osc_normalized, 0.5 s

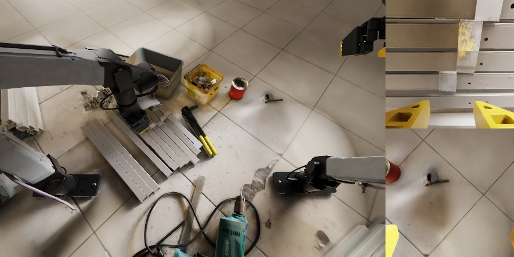R 267 -448 317, 49 -2 -87, -3 -100 1, 94. L 199 184 69, -6 6 -100, -71 -70 0, 36. Camera -77 -4 552, 47 -2 -88, -1 -100 2

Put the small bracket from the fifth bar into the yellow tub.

[0.000, 0.000, 0.000, 0.000, 0.000, 0.000, -1.00, -0.007, 0.013, -0.126, -0.021, -0.009, -0.001, 0.24]
